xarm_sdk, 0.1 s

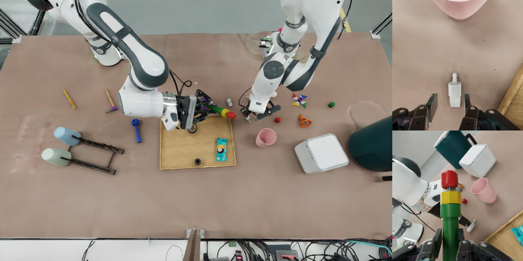R 491 84 263, -18 86 -47, 74 -20 -65, 24. L 416 288 55, 0 1 -100, 46 -89 -1, 39. Camera 829 28 933, -34 -2 -94, 0 100 -2
right.set_servo_cartesian([490.7, 83.8, 263.2, -126.3, -36.7, 35.7])
right.set_gripper_position(235)
left.set_servo_cartesian([416.1, 288.4, 55.1, -179.3, -0.3, 27.7])
left.set_gripper_position(385)

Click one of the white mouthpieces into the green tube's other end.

right.set_servo_cartesian([488.7, 81.8, 263.2, -126.4, -36.6, 36.0])
right.set_gripper_position(5)
left.set_servo_cartesian([419.3, 285.6, 37.3, -180.1, -0.4, 27.8])
left.set_gripper_position(380)
